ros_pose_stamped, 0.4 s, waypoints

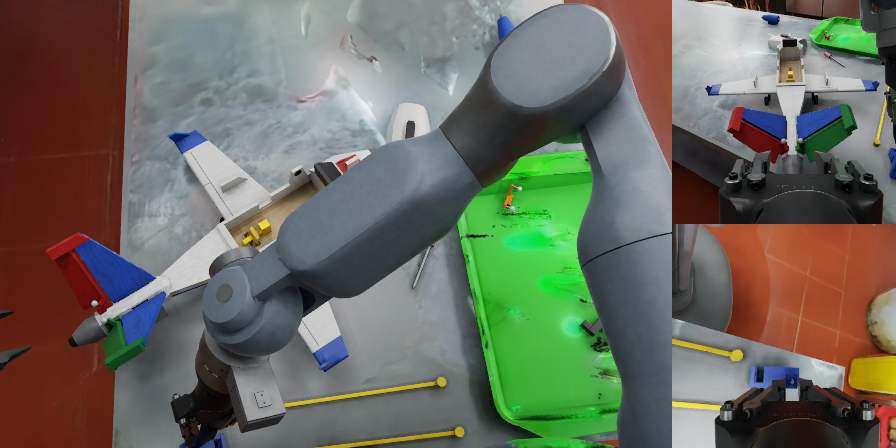R 246 185 53, -20 46 -86, 8 89 46, 13. L 423 321 189, 19 -75 -64, -98 -20 -5, 49. Camera 113 41 900, 38 -16 -91, -38 -92 0
right_pose: {position: {x: 0.2455, y: 0.1851, z: 0.0531}, orientation: {x: -0.014, y: -0.965, z: -0.237, w: 0.109}}
right_gripper: {position: 0.0129}
left_pose: {position: {x: 0.4226, y: 0.3215, z: 0.1890}, orientation: {x: 0.695, y: -0.579, z: 0.345, w: 0.251}}
left_gripper: {position: 0.0489}

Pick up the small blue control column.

right_pose: {position: {x: 0.2657, y: 0.1835, z: 0.1242}, orientation: {x: -0.026, y: -0.960, z: -0.268, w: 0.076}}
right_gripper: {position: 0.0000}
left_pose: {position: {x: 0.4419, y: 0.2764, z: 0.1834}, orientation: {x: 0.723, y: -0.442, z: 0.440, w: 0.298}}
left_gripper: {position: 0.0420}
